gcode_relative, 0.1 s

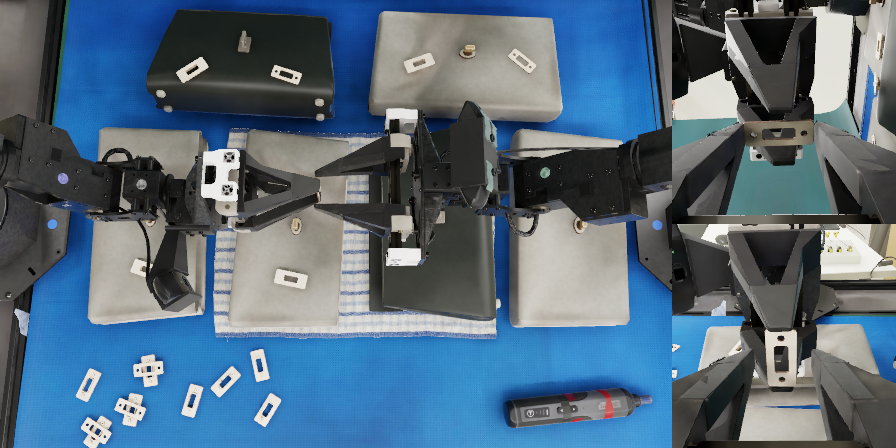R 0 28 205, -1 100 -3, 100 1 0, 30. L -5 46 202, -1 -100 -2, 1 2 -100, 36. Camera -159 12 778, 21 1 -98, 1 -100 -1

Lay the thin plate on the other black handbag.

T1 G91 G1 X0.0 Y0.0 Z0.0 A0.0 B0.0 C0.0 S3.7
T2 G91 G1 X0.0 Y0.0 Z0.0 A0.0 B0.0 C0.0 S25.2
